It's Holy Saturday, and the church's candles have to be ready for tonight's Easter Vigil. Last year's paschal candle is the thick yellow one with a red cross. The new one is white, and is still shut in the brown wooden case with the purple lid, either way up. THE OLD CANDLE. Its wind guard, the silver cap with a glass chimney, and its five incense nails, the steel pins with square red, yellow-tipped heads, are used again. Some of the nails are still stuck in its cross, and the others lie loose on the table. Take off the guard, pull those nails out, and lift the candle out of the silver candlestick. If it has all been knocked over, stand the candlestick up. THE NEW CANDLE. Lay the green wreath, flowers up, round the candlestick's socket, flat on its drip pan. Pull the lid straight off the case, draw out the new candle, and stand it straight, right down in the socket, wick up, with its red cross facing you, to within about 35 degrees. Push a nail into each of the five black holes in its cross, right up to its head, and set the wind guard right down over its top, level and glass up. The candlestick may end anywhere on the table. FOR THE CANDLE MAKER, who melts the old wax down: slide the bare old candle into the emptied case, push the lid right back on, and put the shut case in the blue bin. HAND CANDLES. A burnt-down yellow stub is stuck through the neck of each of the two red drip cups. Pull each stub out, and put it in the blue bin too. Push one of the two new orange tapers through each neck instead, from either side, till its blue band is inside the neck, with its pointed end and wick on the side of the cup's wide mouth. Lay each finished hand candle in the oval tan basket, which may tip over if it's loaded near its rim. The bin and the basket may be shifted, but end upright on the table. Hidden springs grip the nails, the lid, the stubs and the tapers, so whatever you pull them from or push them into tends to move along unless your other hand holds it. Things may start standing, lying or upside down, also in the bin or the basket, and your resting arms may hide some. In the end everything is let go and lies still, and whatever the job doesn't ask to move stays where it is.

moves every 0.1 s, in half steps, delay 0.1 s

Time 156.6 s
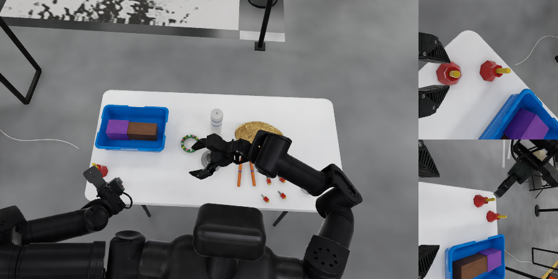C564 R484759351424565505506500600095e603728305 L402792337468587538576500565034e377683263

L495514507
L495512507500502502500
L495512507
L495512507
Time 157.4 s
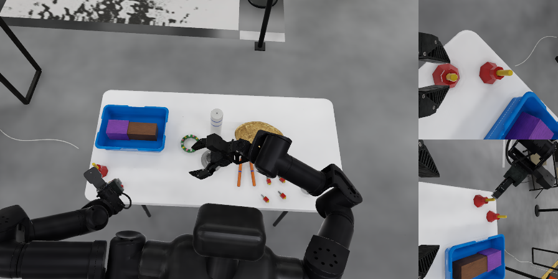C564 R484759351424565505506500600095e603728305 L400797338468587537576501565034e377687265

L502498504
L502498504
L502498504
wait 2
L497512510
L494524517
L490528519
L490524515
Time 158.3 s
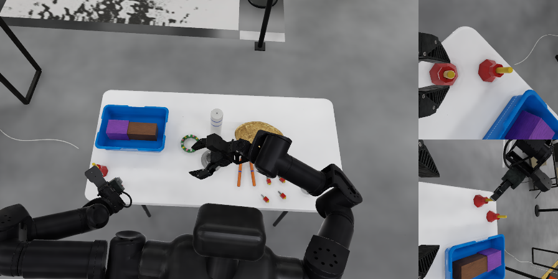C564 R484759351424565505506500600095e603728305 L400800341468587538577500564034e376689266

L491520509502500502500
L496512504
L494512499
L494512501
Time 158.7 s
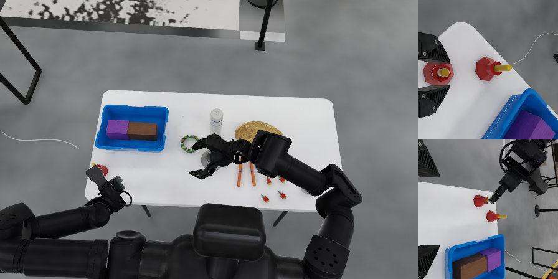C564 R484759351424565505506500600095e603728305 L398803343468586539577500564034e376693268

L494516501
L496516502
L494516501
L496510502
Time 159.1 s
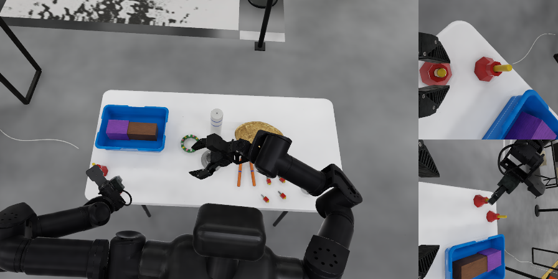C564 R484759351424565505506500600095e603728305 L398805344467586539577500564034e376694268

L496506498498500500471
L498504496498500500471
L498500498500500500478
L498500500500500500492
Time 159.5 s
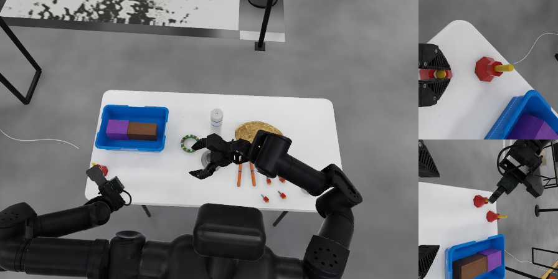C564 R484759351424565505506500600095e603728305 L397806344468586539577500564014e376695269

L498500500500500500492
L500500498500500500492
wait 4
R514508498496498502489 L500472500
R531516496494496501489 L500446500
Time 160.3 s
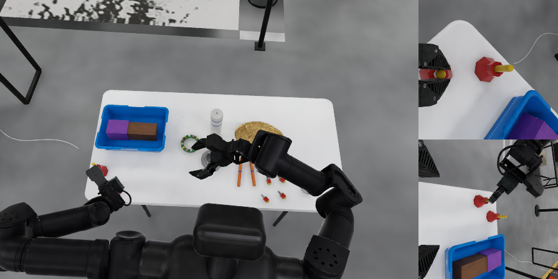C564 R485759350423564503505500600094e605728304 L397805343468587538577501564014e376692267

R543528497492496501480 L507428507502502498490
R545530493490494501485 L517426506
R533524496492496499490 L513448508502502496490
R530520498494498499474 L537470508503510492490
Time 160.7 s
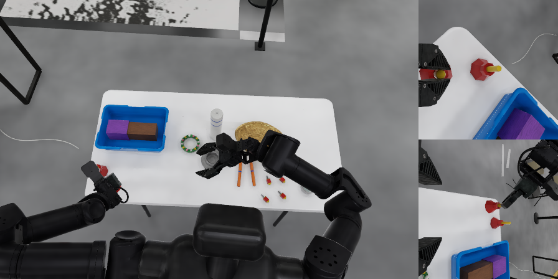C564 R493763350423564497502506600075e610727301 L399792343469587539578499563014e377684264

R533522492492496501477 L562480505504516486490
R541528495490496501482 L578478505506518485490
R527520495494496501492 L548486504503512490490e500502486
R523522495496496502500 L550488506503514490490e498506486
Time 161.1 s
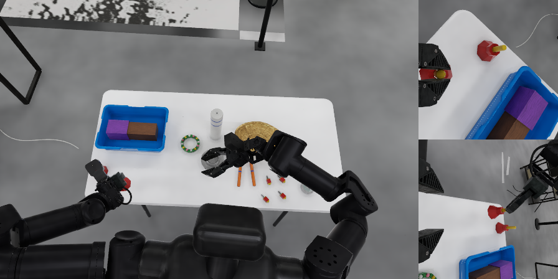C564 R499766349423563492498510599053e614727298 L411789344481588544583491554014e377681261

R525526491494496501500 L562486507506516487490
R533534492490496501500 L574482507506518485490
R521524494494498499500 L548488502503512490490
R500522498 L550488504503512490490
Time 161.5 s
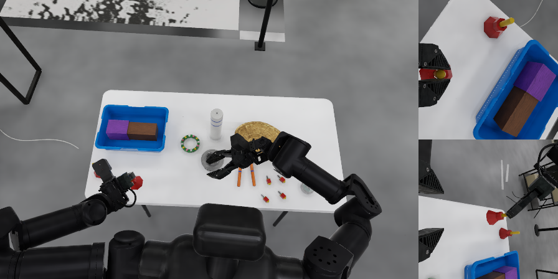C564 R503771347422562487495514599052e615727296 L422786345493588548587482545014e377682260

R482520496 L564486505504516486490
R475522491 L576482507504518482490
R483516494 L550486504503512490490
R493508495 L550486504505512491490e496516498
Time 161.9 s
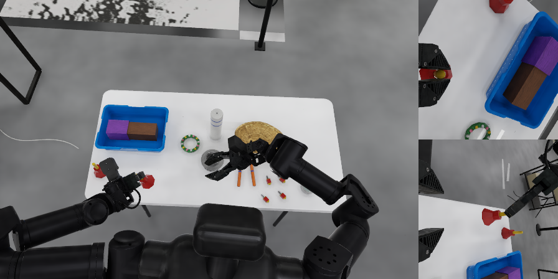C564 R500773347422562487495514599052e614729296 L434784345506587550590473536014e377683260

R498504500 L566486506506516487490e496522500
R500504500 L576484505504518484490
R500504498 L552488504503512488490
R498504498 L552486504503512488490
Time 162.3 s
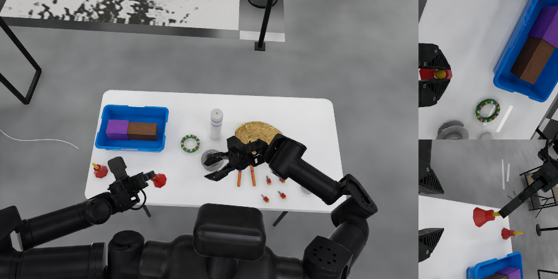C564 R500774347422562488496514599052e614729296 L446781346519584551590464526014e376686261

L564484503504516486490
L576482505506520485490
L550488506505512491490
L548488506503512490490
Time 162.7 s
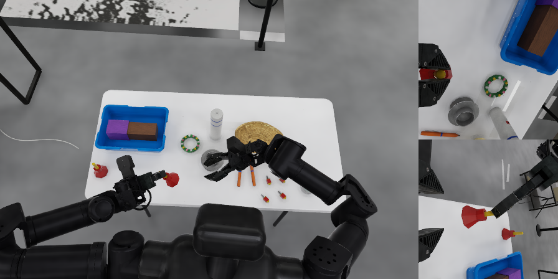C564 R500774346422562487495514599052e614729296 L458779346531581550589456515014e376689264

L562484505504516486490
L574480507506518485490
L548488506505512491490
L550488506505512491490
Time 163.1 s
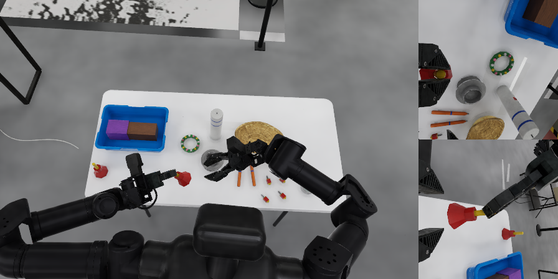C564 R500774346423562487495514599052e614729296 L470776346543576548585448504014e376694268

L556486506503514488490
L558484505504514486490
L545486507503512490490
L526494503503508494490
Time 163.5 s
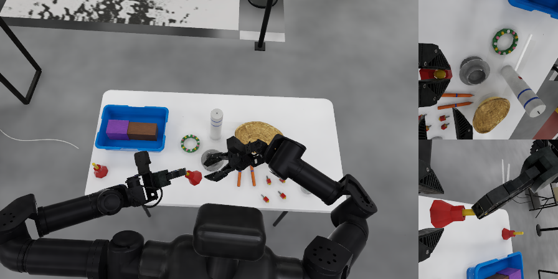C564 R500774346423562487495515599052e614729296 L480774347554571545581442496014e377698272

L520492504503504494490
L522494503502504496490
L526494501501506494490
L520496502500506496490
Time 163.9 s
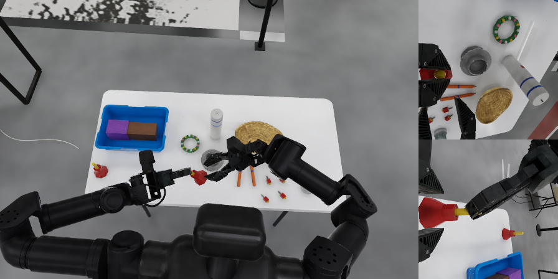C564 R500774346423562487495515599052e614729296 L485773347558569544579439492014e377701274

L516494504502504496490
L516494504
L516496504502504496490
L516496502500504496490
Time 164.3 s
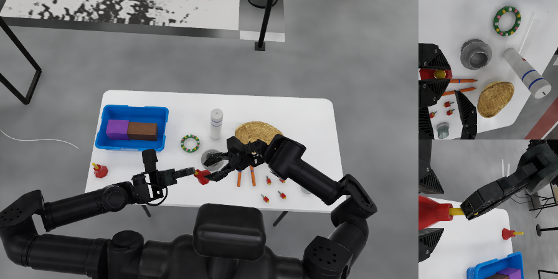C564 R500774346423562487495515599052e614729296 L488772347560567543577437489014e378702275

L510496501
L506496503
hold
hold
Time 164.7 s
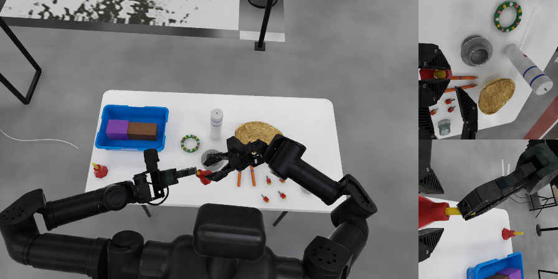C564 R500774346423562487495515599052e613729297 L489772348561566543577437489014e378703276

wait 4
R490510499500498500500
R478518497500496500500
R473520493
R477518493498496502500
R480514496
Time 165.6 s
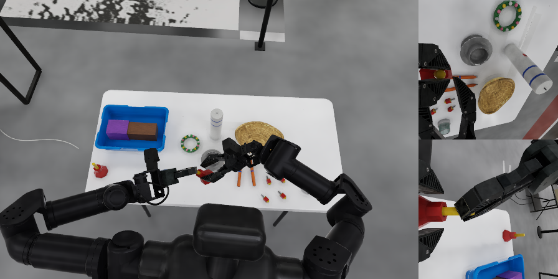C564 R496778346423562486494515599052e611731298 L489772348561566543577437489014e378703276

R488508497
R490504497
R490506499
R488508497
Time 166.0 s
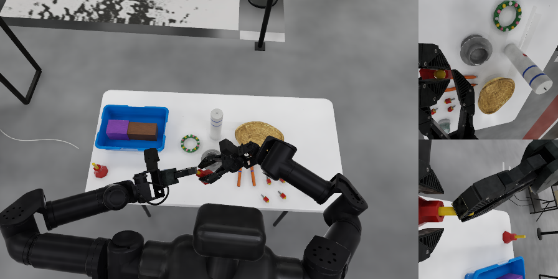C564 R493780346423562485493515599052e609732298 L489772348561566543577437489014e378703276

R488508497
R488508497
R490504497
R496502500500498500466
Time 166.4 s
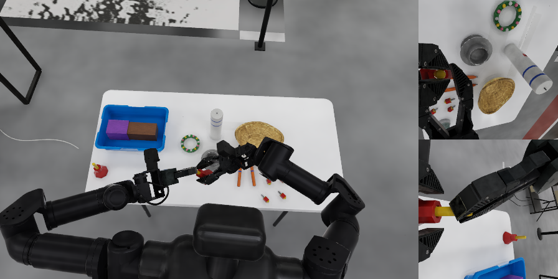C564 R491781345423562485493515599052e608733299 L489772348561566543577437489014e378703276

R500500500502498500466
R500496500502500500474
R498496500500500500486
R498496498500500500486
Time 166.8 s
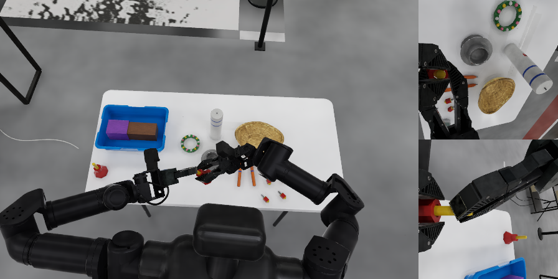C564 R491782345423562485493515599033e607733299 L489772347561566543577437489014e378703276

R500496500500498502486
R498496500
hold
hold
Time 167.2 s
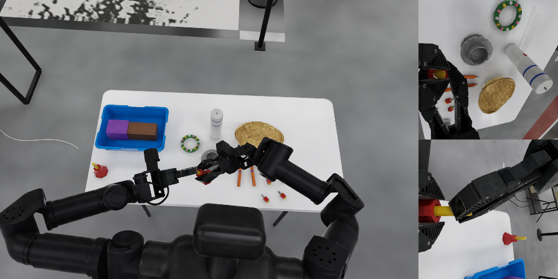C564 R491782345423562485492515599033e607733299 L489772347561566543576437489014e378703276

hold
L492492501
L484482502
L477476503
L477474503
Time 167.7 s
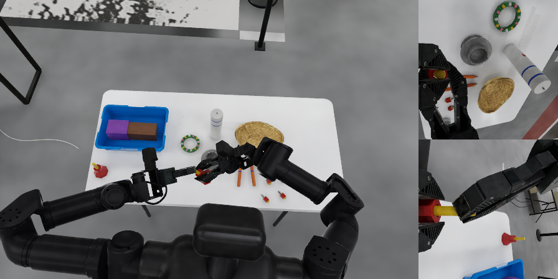C564 R491781345422561484492515599033e607733299 L487769347562566542576436489014e377700274

R504502500 L477472503
L475472503
L473468503
L473462503
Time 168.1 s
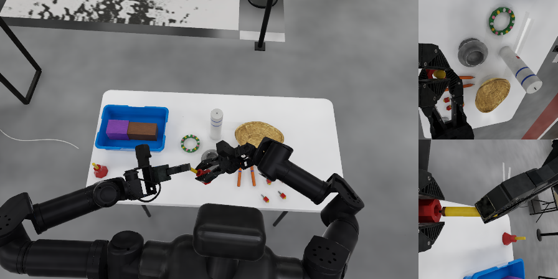C564 R491781345423561485492515599033e607733299 L482764348561567543577437489014e377695270

L486474502
L496490502
hold
hold
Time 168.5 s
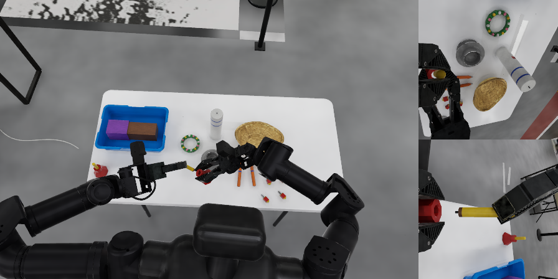C564 R491781345423561485492515599033e607733299 L480760349561566543577437489014e376692268

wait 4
L484488520499500508490
L467476540496498516490
L456478563500494520490
L454494565499494522490
L455504559496494520490
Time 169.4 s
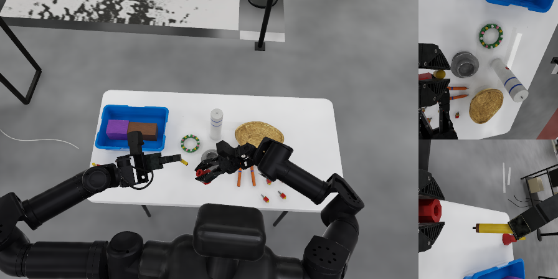C564 R491781345423561485492515599033e607733299 L472759357550576542585448493014e377695272

L457510559496494520490
L457518559498494520490
L457522557498496520490
L457528557496494520490
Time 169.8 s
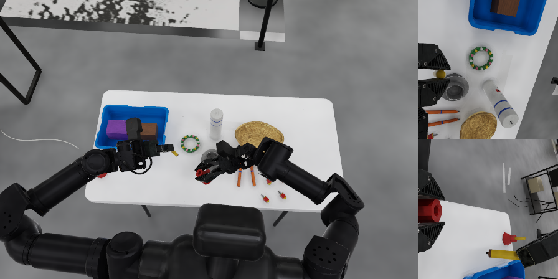C564 R491781345423561485492515599033e607733299 L463762368537584541592461497014e379700280

L459532558496494520490
L460534554496494518490
L460538552496494518490
L460544550496496518490
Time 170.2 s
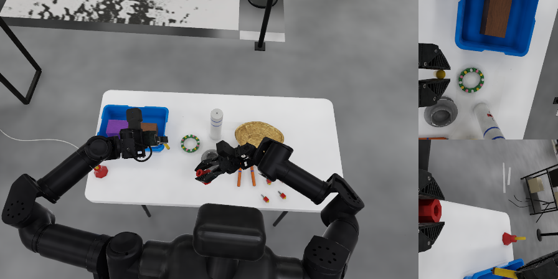C564 R491781345423561485492515599033e607733299 L454769379523589539596474502014e383707289

L462546546496496518490
L460548546496494518490
L465550542496496518490e524510539
L465552540496496516490e526508539
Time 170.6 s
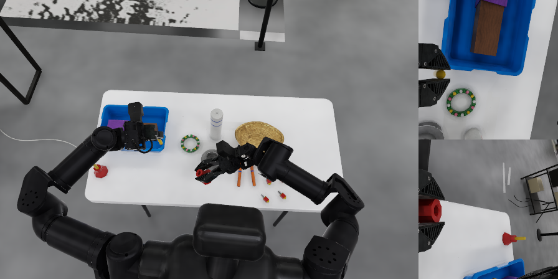C564 R491781345423561485492515599033e607733299 L447779389511592537599486505014e388711297

L467554538496496516490
L470560535496496514490
L477550525497496510490
L480552520497496510490
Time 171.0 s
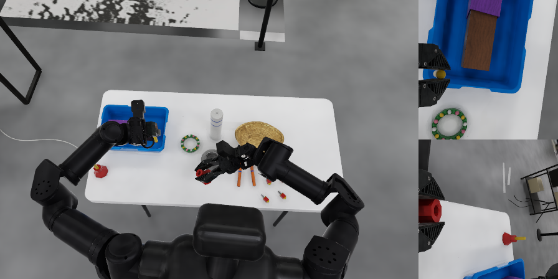C564 R491781345423561485492515599033e607733299 L441789396502593536600495508014e392714303

L484560520497498510490
L491546509495500505490
L492540501
L494540503
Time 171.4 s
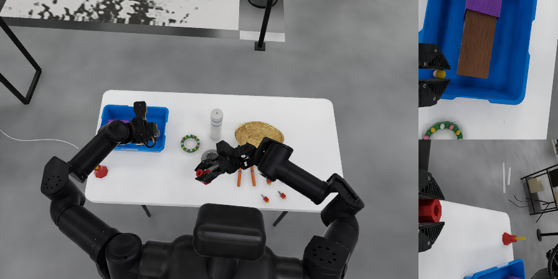C564 R491781345423561485492515599033e607733299 L439797399498594535600499509014e396717307

L496534500
L498530498
L500528500
L500532496
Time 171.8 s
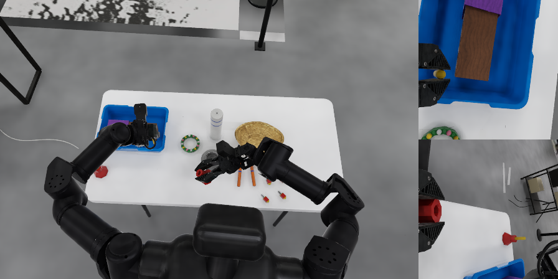C564 R491781345423561485492515599033e607733299 L439803399498594535600499509014e397718307

L498520498
L498516498
L500516500
L500520498
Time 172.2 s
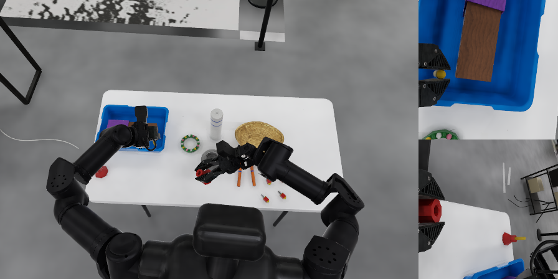C564 R491781345423561485492515599033e607733299 L439806399498594534600499509014e398720307

L500520498
L498520498e504496504
L500516498e502496504
L498508498500498502520
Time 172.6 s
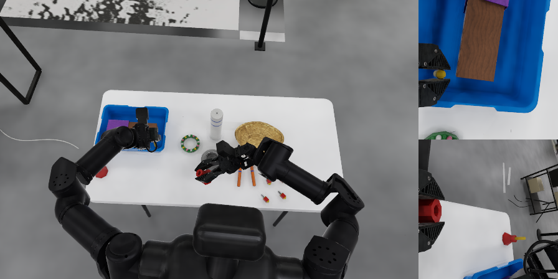C564 R491781345423561485492515599033e607733299 L439809399498594534600499509014e398720308

L498502500500498502520
L502504498500500502518
L502504498500500500508
hold
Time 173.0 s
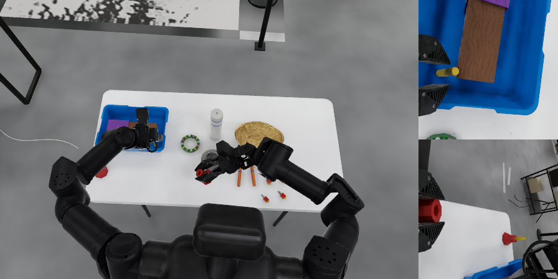C564 R491781345423561485492515599033e608733299 L439809399497594534600500510033e398720308

hold
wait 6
R526486503 L500474496
R552470506 L501448494
R541474511 L502454502
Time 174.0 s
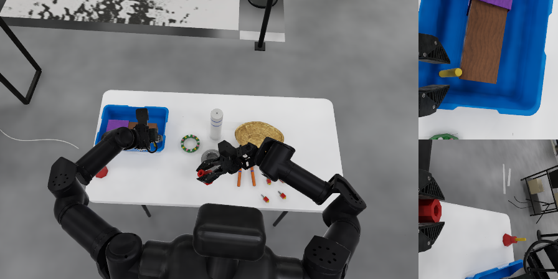C564 R496779345423562484492516598033e610732298 L438806397496594534599500510033e397719307

R541472511 L506458503
R552466504 L507456493
R565460514 L508444497
R541472509 L506462501
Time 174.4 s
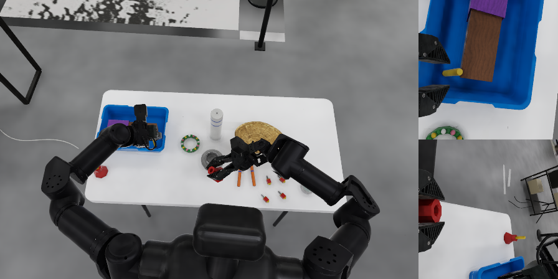C564 R506773346423561484492516598033e617727295 L439797397496594534599500510033e395716306

R541472509 L529480489500504500500
R552466506 L551490476
R565460514 L568490470498506498500
R543472509 L549494480
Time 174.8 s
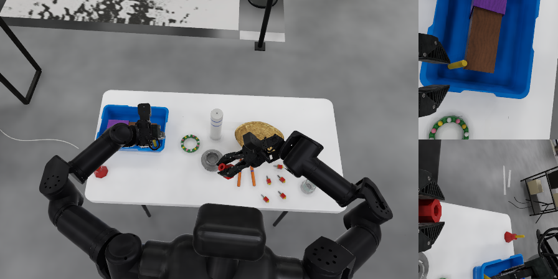C564 R517768347423561484492516598033e622723291 L446794393497594533600500508033e395716306

R543472509 L549498480
R552464506 L558500472500504500500
R565458514 L575502464498508500500e512500516
R543472511 L549502478e509494513
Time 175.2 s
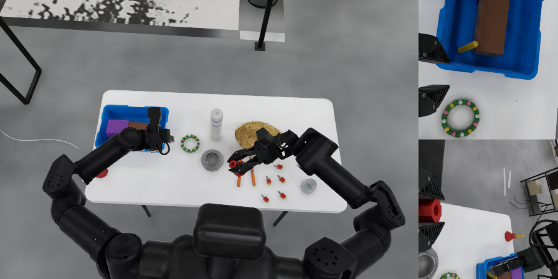C564 R527761348423561484491515598033e627718288 L457794388498594533600500506033e397717307

R543474511e514492484 L547500479498504500500
R553468508e516488482 L555500474
R567464514 L574504466498506498500
R545476509 L549506474
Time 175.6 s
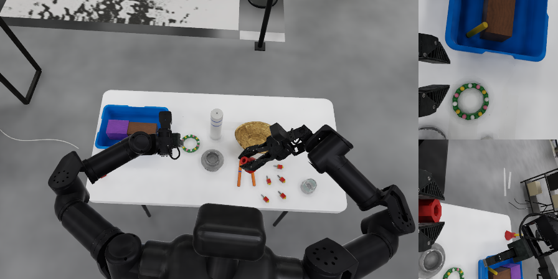C564 R537756349423561484491515598033e631715284 L468795383498595533600501503033e400718310

R543472511 L547506475498504500500
R553466508 L556506472498504500500
R567460516 L575508464496506498500
R545472511 L547506477e518496518
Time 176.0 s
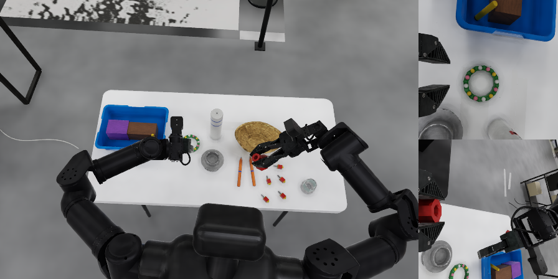C564 R547750350423562484491515598033e633711281 L478796378499595531600501501033e404721313

R537476510 L547508475498504500500e520494520
R539474507 L553508474
R549470510 L570510466498506500500
R533480508 L545508477
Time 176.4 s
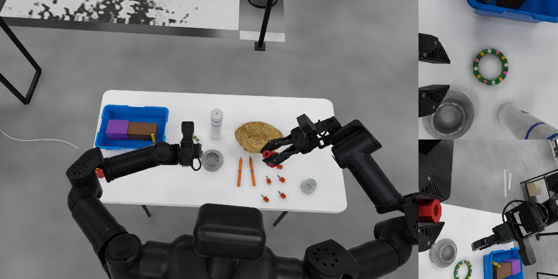C564 R555745351423562484491515598033e635709279 L489798373500595530600501499033e409722316

R513490508 L545510479498504500500
R502496502 L555514474e533498524
L568518466498506500500e543498527
L543510479
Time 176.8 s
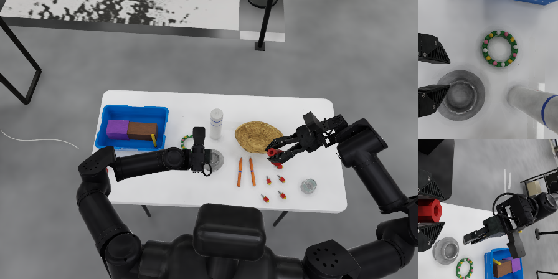C564 R557744352423562484492515599033e636708279 L500800367501596529600500496033e415724320

L543510481
L553514478500502500500
L567522463496506500500e550502524
L541516479e534488520
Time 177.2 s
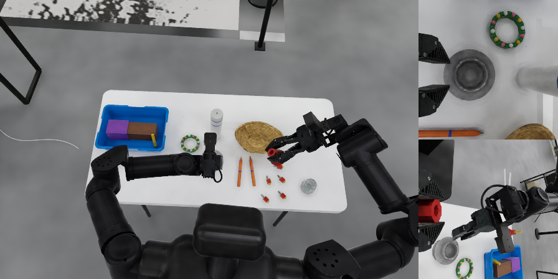C564 R557744352423562484492515599033e636708279 L510803362502596528600500494033e423726323

L540512483500504500500
L551516478
L564522467498504500500
L541518479e541492515
